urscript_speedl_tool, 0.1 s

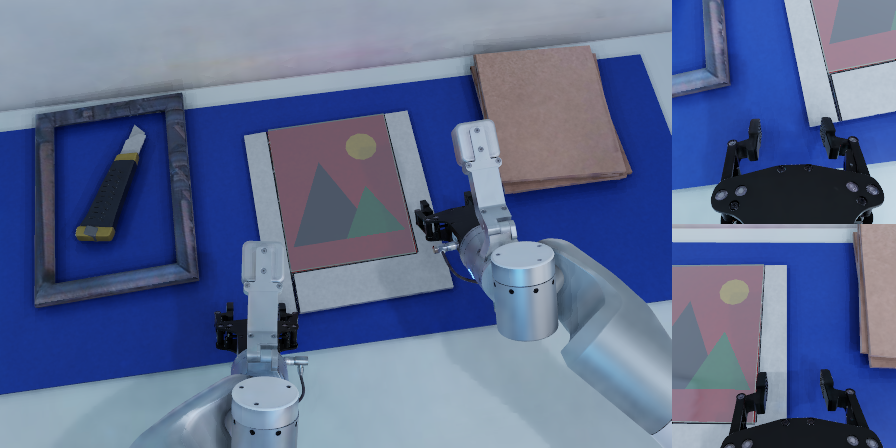R 138 950 517, -16 66 73, 97 0 22, 49. L -92 959 379, -11 69 72, 99 12 4, 53. Camera 1013, 0 89 46, 100 0 0

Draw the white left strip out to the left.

speedl(in_tool([-0.004, 0.002, 0.003, 0.00, 0.00, 0.00]), a=5) # right
rq_move(74) # right
speedl(in_tool([-0.044, 0.017, 0.034, 0.05, -0.12, -0.40]), a=5) # left
rq_move(59) # left
